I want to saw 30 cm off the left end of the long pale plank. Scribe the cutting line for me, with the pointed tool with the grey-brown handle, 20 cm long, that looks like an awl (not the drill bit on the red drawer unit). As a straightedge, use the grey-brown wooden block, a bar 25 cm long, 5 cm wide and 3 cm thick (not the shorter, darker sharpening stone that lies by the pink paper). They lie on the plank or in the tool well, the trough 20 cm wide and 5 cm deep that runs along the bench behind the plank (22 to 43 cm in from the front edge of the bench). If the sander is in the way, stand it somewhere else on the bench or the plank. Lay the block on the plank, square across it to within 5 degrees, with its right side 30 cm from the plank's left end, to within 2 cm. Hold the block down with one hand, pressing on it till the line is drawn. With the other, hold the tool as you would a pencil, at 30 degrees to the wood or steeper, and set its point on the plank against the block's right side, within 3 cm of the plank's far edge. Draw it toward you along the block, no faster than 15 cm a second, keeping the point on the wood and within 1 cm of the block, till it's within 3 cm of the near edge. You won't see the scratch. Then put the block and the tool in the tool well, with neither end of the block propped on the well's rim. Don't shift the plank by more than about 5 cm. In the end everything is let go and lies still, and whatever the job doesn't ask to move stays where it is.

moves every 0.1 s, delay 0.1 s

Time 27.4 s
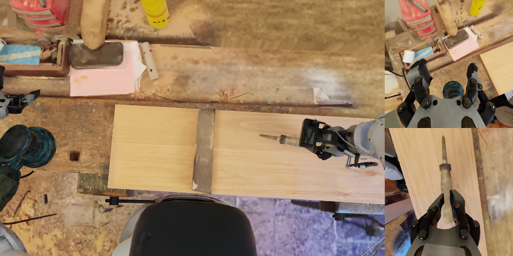C581 R578768283446584504526512596014e607657225 L392734317532566568591500458082e380737211

R491496504485510500490e466487532 L527509490489500506460
R491497503485510499490 L529510490489501505460
R492498502485510499490 L529506492489501505460e481469508
R492497502485510500490 L528505492489500505470e479462510
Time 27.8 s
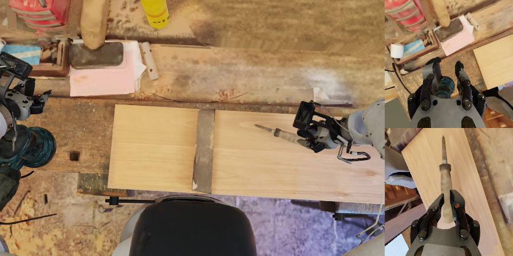C581 R573766284444583495541533585014e597653236 L403737313527578557591499459022e373728213

R490496503485510501490e537529487 L526507491490500506487
R485491506484513504490e520522498 L528507491490500505500
R483489507483513504490e498510511 L528505492490500505500e492466522
R487493506485511502490 L528504492490500505500e492460524
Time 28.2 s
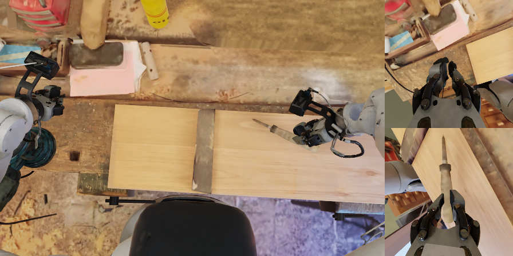C581 R569764285441580486553551568014e601659236 L415740309520587544592499460000e368716219

R490496504485510500490 L525504492490500506500
R491497503485510500490e495508511 L526504492490500505500
R491497504485510500490e507515504 L525504493490500505500
R488494505486511502490 L524504494490500505500
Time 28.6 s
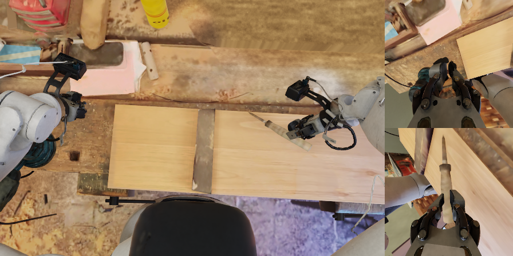C581 R564761286437575478562565545014e597660243 L426743305514594530592498461000e368702230

R488495505486511501490 L525504494490499505500
R489496504486511501490e504512504 L526504494490499505500
R489495505486511501490e504513504 L526504494491500505500
R488494505486511502490 L525504495491499505500
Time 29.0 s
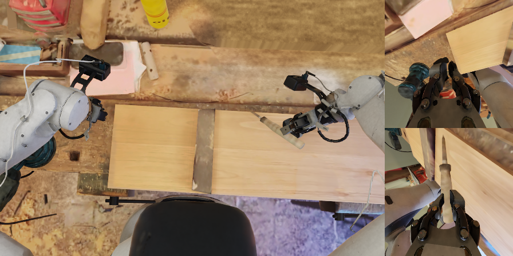C581 R559759287432568474566573519014e598665245 L437745301508599515593498463000e373690242

R489495505486511501490 L526505494492499504500
R489495505486511501490 L526506494493499503500
R489495505486510501490 L528507492493498501500
R489495504486510501490 L528508493494497501500
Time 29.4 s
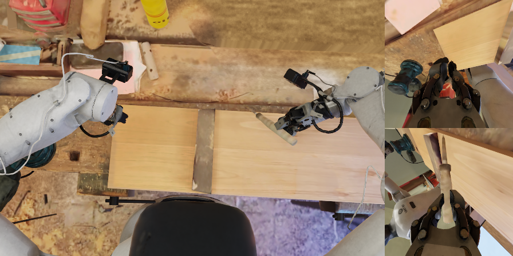C581 R555756288426562473565576495014e597668247 L447747297503600504593498464000e381684252

R489496504486511501490 L529509492495498500500e520492517
R489495504485511501490e504509501 L529509491496498499500e519492515
R489495504485511501490e505510500 L527508493498497500500
R488494505486511502490 L529509493498496499500
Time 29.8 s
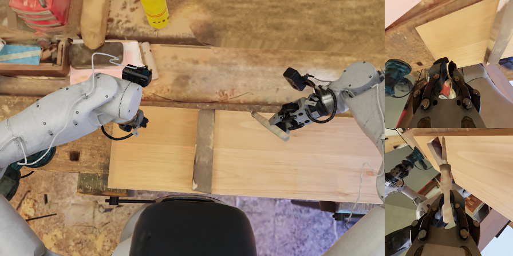C581 R549753290420553472560571464014e597671249 L460751293504600496595495469000e390682259

R489494505486511502490 L531511491499496497500
R489495505486511501490 L531511491499496496500e514502509
R489495504486511501490 L532511489500496495500e513502508
R489495503486511501490e507506497 L530511492502496496500
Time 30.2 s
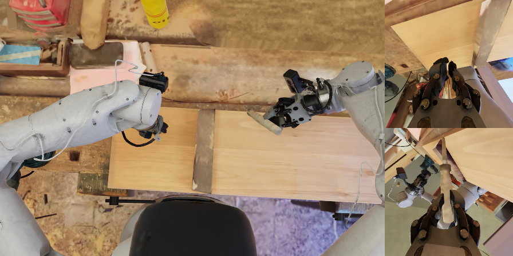C581 R544750293414546476550563440014e597673249 L473755289509599495597490476000e397683263

R489496503485511501490e509507495 L531512489502496496500
R488494504486511502490 L532512489502496495500e519472507
R488494504486511502490 L527512493505495497500
R489494504486511501490 L527512493504495496500
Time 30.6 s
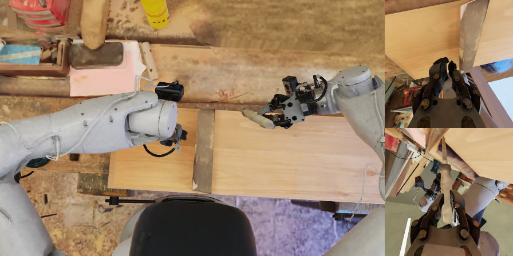C581 R539747295410539482537548420014e599674248 L487760285518598499597482483000e403679266

R490494504486511501490 L529512491503496496500
R490494504486511501490e511505492 L529512489502496496500e519501507
R489496503487510501490e511507493 L524513490502497496500
R487496504489509503490 L519513493502497497500
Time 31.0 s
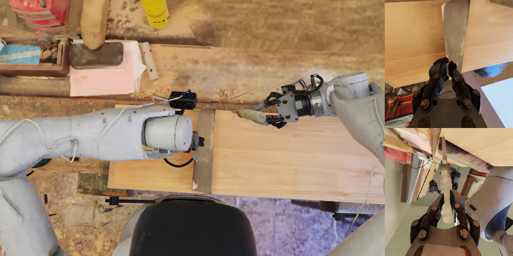C581 R534745297407535489522529407014e601674246 L499764282524597505597476490000e410678269

R486503502492506502490 L512513493e511503504
R487508501495503500490 L507511495e510494502
R490507499 L500508501
R492506499 L500506501
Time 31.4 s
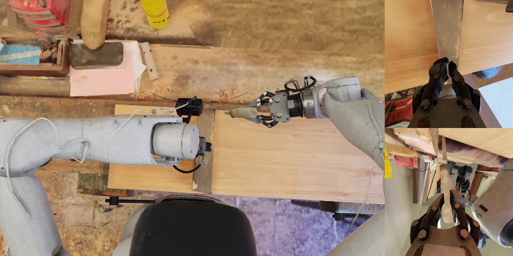C581 R529746299406533493514520403014e601676246 L503769279526596506596474491000e414680270

R493507500 L500505501e507487500
R493506500 L500505500e509482500
R495505501 L497503504
R496504501 L498503503
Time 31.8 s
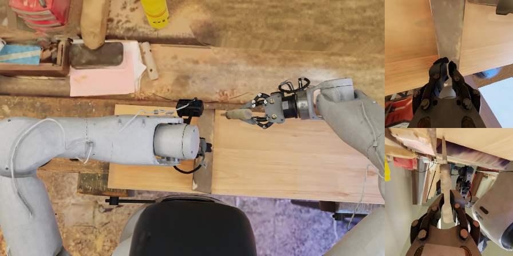C581 R527748298406533493514519403014e600677248 L504771279526596506596474491000e417676270

R495504501 L500504501e508486499
R495504501 L500504501e511482499
R496503501 L497502503
R499501501 L498501503
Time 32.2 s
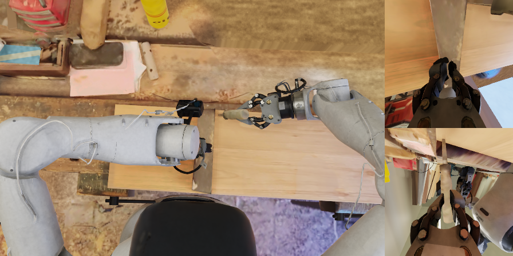C581 R525750298406533493514519403014e599678249 L504772279526596506596474491000e419672270

Le503494499
Le503494499
hold
hold
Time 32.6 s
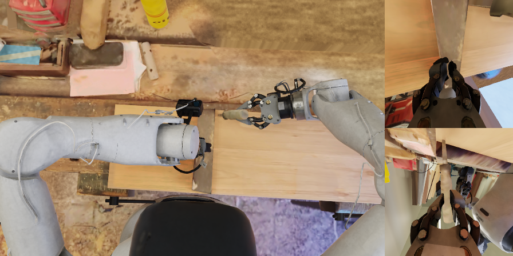C581 R525750298406533493514519403014e599678249 L503772279526596506596474491000e420671270

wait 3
R497501500 L500499500
R494502500 L500501500
R493503500 L500502500
R493503499 L500503499e508489498
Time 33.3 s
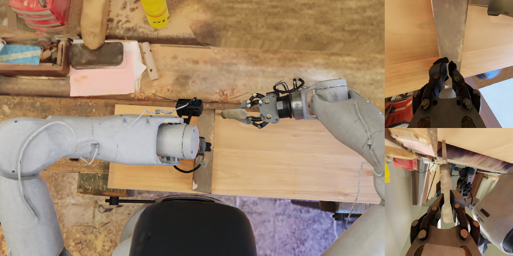C581 R524751299406532493514520403014e599678250 L503772280526596507596475491000e420670270

R496503499 L500504499e510487498
R498502499 L498503501
L497503501
L497502501
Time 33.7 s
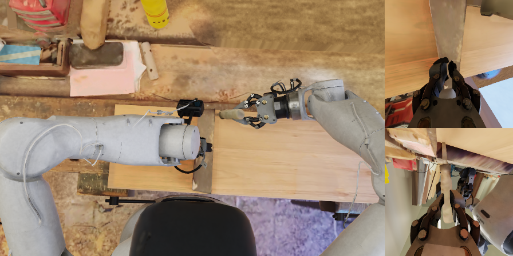C581 R522752299406532493514520403014e598679250 L504773280527596506596474491000e423667269

R499501500 L497501500
L497501500e505490498
R500502500 L498501500e506490497
L497501500
L498501500
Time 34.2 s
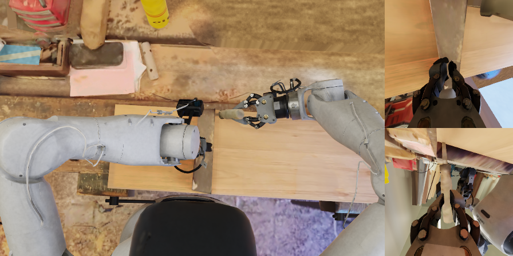C581 R522752299406532493514520403014e598679250 L504773280526596507596474491000e424665269

R500502499 L498503500
R500502499 L499504499
R500502500 L499504499
R500502500 L499503499
R500502499 L499501499
R501502499 L499500499
R501502499
R501502499
R501502499
R500502499
L499501499
R500502495 L499502499
R499501491 L499502499
R499501489 L499503499
R498500488 L499503499
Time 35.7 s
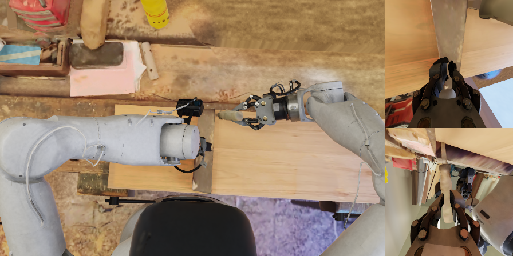C581 R522752298406532494513521403014e599679250 L504773280526596507596474491000e424665269

R499501482 L499503499
R499501476 L499502499
R500502473 L499502499
R500501473 L499502499
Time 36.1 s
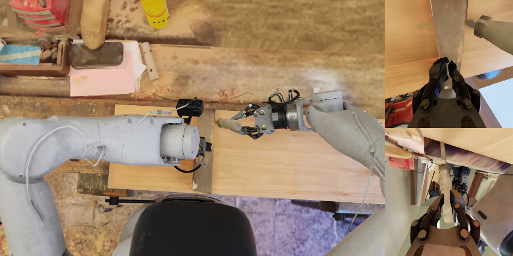C581 R521752291406532494513521403014e602677246 L504773280526596507596474491000e424665269

R500501472 L499501499
R500500472
R500499473e515500483
R500500474e515502483
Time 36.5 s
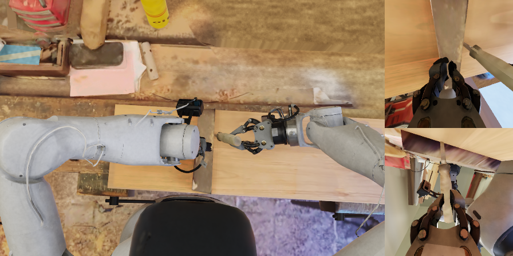C581 R520752282406532494513521403014e606675241 L504773280526596507596474491000e424665269

R499500473
R499499473
R500499474
R500499475 L499500499
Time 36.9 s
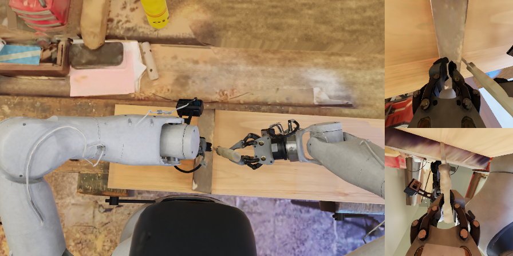C581 R520752271406533494514520403014e612675234 L504773280526596507596474491000e424665269

R499500475
R499500474
R499500473 L499501499
R499501474 L499502499
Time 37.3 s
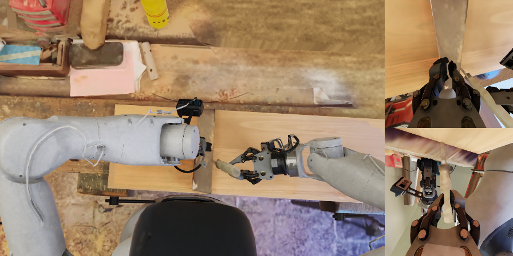C581 R519752263406533494514520403014e615675229 L504773280526596507596474491000e424665269

R500500474 L499503499
R500500473e511506478 L499503499
R500500483e508506485 L499503499
R499500485 L499503499
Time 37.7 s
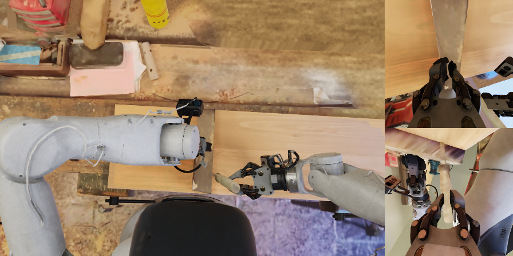C581 R519752253406533494513521403014e618676221 L504773280526596507596474491000e424665269

R500500484 L499502499
R500499483 L499502499
R500499490 L499502499
R499499492 L499501499
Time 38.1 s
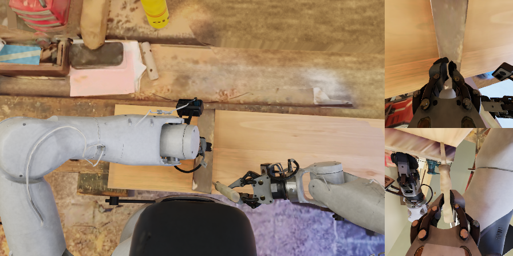C581 R518752247406533493514520403014e620677217 L504773280526596507596474491000e424665269

R499500492
R500500491
R500500492
R500500492 L499500499
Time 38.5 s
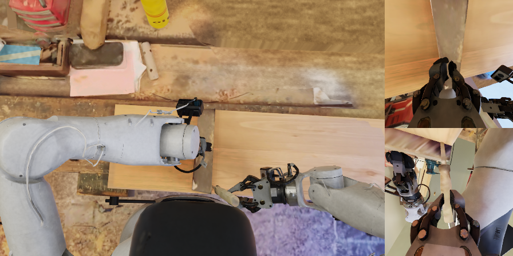C581 R518752244406533494514520403013e621677215 L504773280526596507596474491000e424665269

R500500492
R500499492
R500499495 L499501499
R500500498 L499502499
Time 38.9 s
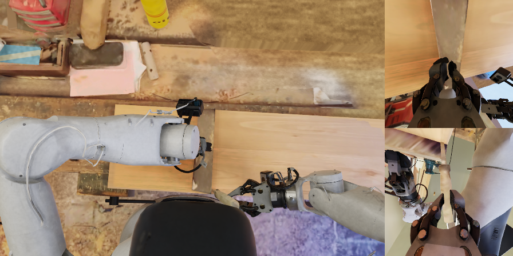C581 R518752242406533493514520403013e621676214 L504773280526596507596474491000e424665269

L499503499
L499503499
L499503499
L499503499
R500499499 L499502499
L499502499
L499502499
R500500499 L499501499
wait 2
R507491505 L499493499
R513481511500500499490 L499485499
R516484525503501492490 L501486499507499502540
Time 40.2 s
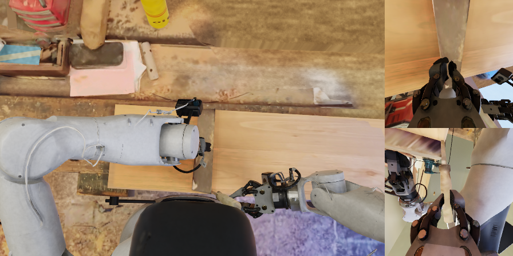C581 R520750242406533492514518403013e620674213 L503772280525597506597475492000e425664268

R517491532505501486490 L502492498514498506540
R511495522505500491490 L503497493508500504540e520485496
R509496523505499490490 L505499490507500504540e526483495
R513498529504500486490 L501501493513498508537
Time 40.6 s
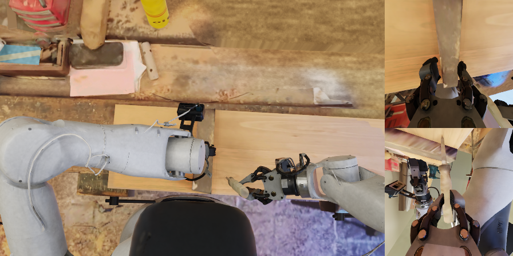C581 R526747251412547494517519403013e616663213 L504769279520596520598481492050e429660267

R510496525504500490490 L503501490509500505523
R510496524504499489490 L504501489508500505508
R513497531505500485490 L503501490512498507500e542487489
R509496525505500490490e490488505 L505501489509501505500e537486488
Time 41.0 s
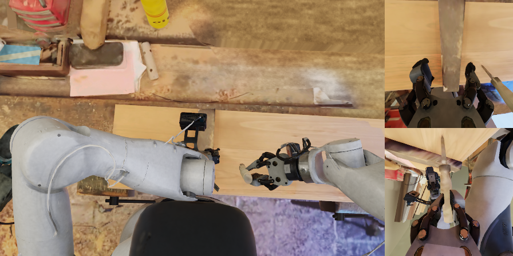C581 R530747259420560495520519404013e612657215 L503770277511594533599490494080e438658266

R509497524504499490490e489489507 L501508498504502502500
R512499530504500485490 L499516501
R508498524504500489490 L499513500
R508500523504499490490 L499513499
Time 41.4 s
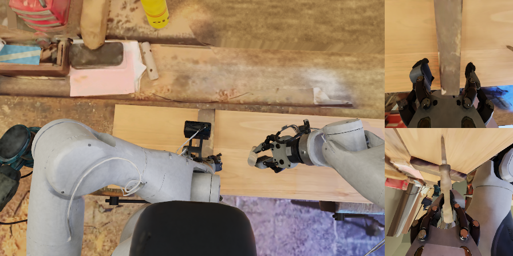C581 R536747270434575498524519405013e606650219 L504773275509591540600494492080e448656263

R513502530504499485490 L500517500
R508500523503500489490 L500513499
R508502522503500490490 L500505500500500500460
R513505528504499486490 L501501501500500500460
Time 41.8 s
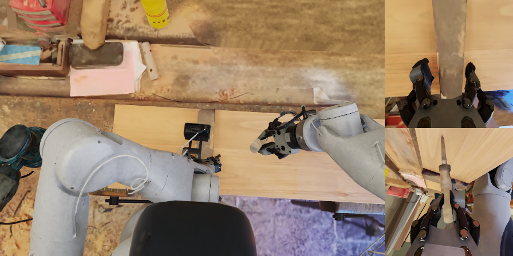C581 R541749280449586501528518406013e598645225 L504778274508591540600495492074e450660265

R507502523504499490490 L500501501500499500460
R506504522503500490490 L500500500500499500460
R512509528504500485490e468492519 L500500500500500500460
R507505521504499489490e474493514 L500500500500500500460
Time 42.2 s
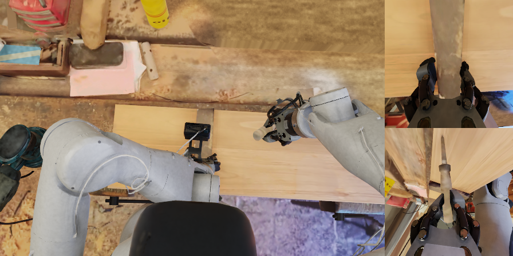C581 R546752289466594504531516406013e590642231 L504778274508591540600495492054e450660265

R507507520503499489490
R511511528504500486490 Le497504502
R506508521503499490490 Le497504502
R505510519503499490490 L500487500
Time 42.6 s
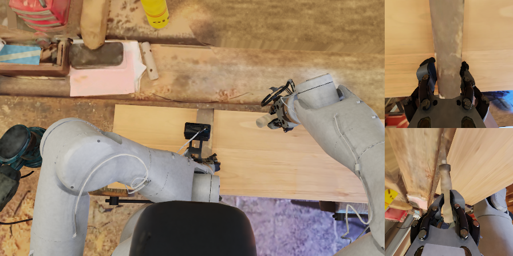C581 R551756298484598508535513407013e579641238 L504778274508591540600495492054e449660265

R510514526504500486490 L500472500
R505510520503499490490 L503475502
R505512520503499490490 L501489516501508499490
R510515527505499486490 L497498528500515500490e486493499
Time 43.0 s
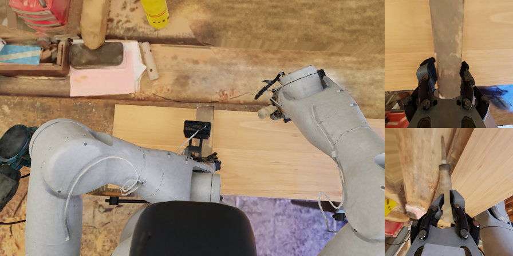C581 R555761306501599511537510408013e570644245 L505772275509591540599495489054e446656264

R506512520503499490490 L494499525501508500490e493491496
R506513519503500490490 L495498528502508500490
R511516526504500485490 L497499533501514500490
R505513519503499490490 L495498528501509500490
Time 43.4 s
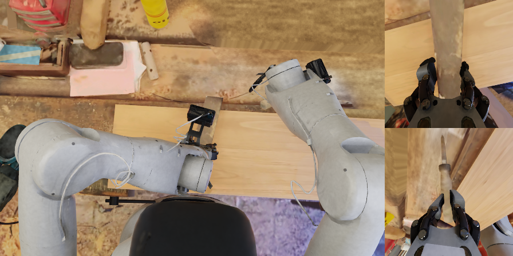C581 R560767315519597516539507408013e562649252 L504772285517592537595494470054e442654263

R506513519503499490490 L495498527501509500490
R512516526504500486490 L497499532501514499490
R506513519502500490490 L495498529502508500490
R505517516502500491490 L495498529501509500490
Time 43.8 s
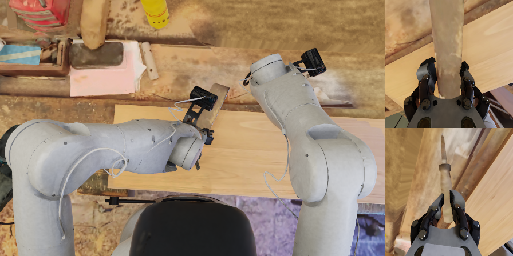C581 R564773323536591519540503409013e553658258 L502773296523591533589494454054e440653263

R508521522504499488490 L498499533501516499490e492506504
R503517513502499492490 L495498528502509500490e492506504
R500522506501500497490 L495500525500507500490
R501529507501500498490 L498500529500514499490
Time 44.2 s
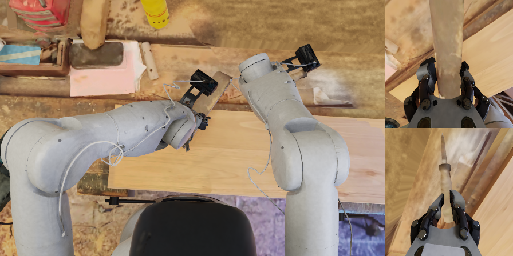C581 R567780329547586522541500409013e548668263 L501772306528591529579494439054e438655264

R499527503e507524508 L496499528502509500490
R498527501e509523507 L496500526501508500490
R498532501 L499500528500513499490e495516508
R497530500 L497500528501510499490e494516507
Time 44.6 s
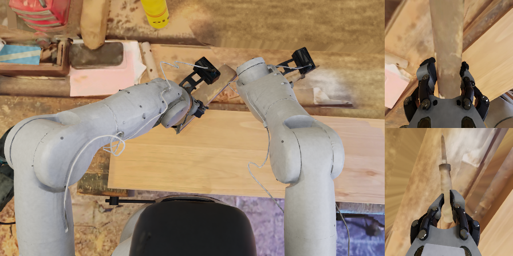C581 R568791330549585522541500409013e550677266 L501773316533592523567494426054e438658266

R498514501 L497500529501510499490
R499502502 L497500534501515499490
R499499503 L497499527501509500490
R499499502 L497501527501508500490
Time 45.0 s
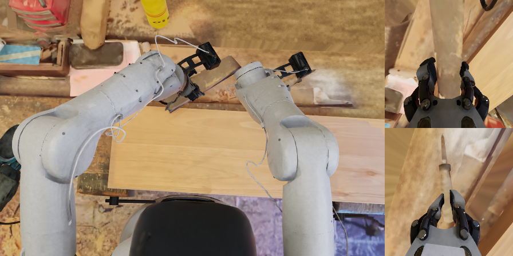C581 R568797330548585521541499409013e550682267 L500773327537591516552494415054e438665269

R499499502 L499503531500515499490
R499499502 L496512532501511499490e505544509
R499499502 L497520525501507499490e507546506
L503528511500504498490
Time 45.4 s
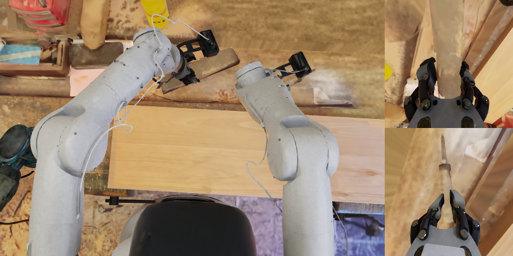C581 R568797330548585522541500409013e550682267 L498775338538592511537495407054e440677272

L503530506
L502527501
L501514501
L501511501
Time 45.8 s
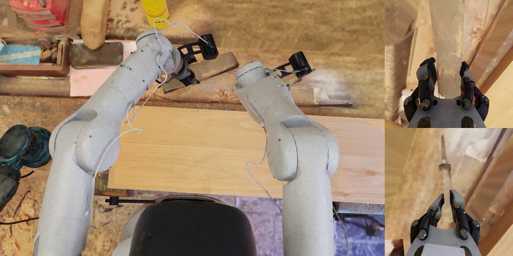C581 R568797330548585522541500409013e550682267 L498787340539591509533495406054e444691272

L502511502
L502513500
L502510501
L501508502
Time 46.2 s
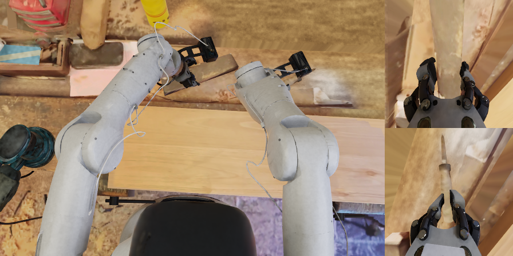C581 R568796330548585522541500409013e550682267 L498791340539591509533495406054e445695272

L501506502
L501506501
L502505501e498510499
L502505501e498511499
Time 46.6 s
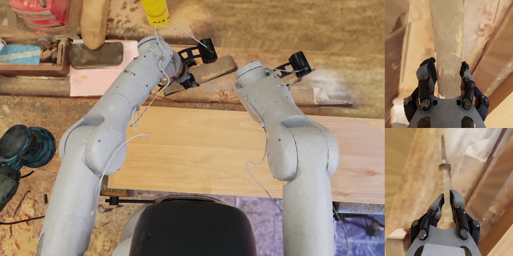C581 R568796330548585522541500409013e550682267 L498795340539592509533495406054e446699271

L503503502500498497490
L501501502
hold
hold
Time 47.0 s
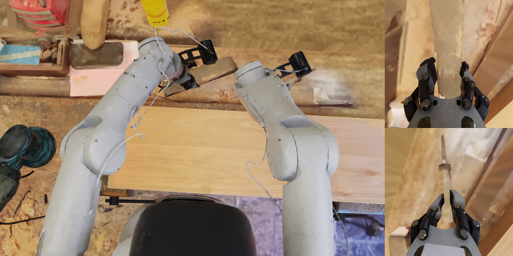C581 R568796330548585522541500409013e550682267 L499797340540591509533495406054e445702271

hold
hold
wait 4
R500500500500500500525 L500500500500500500516
R500500500500500499525 L500500500500500500516
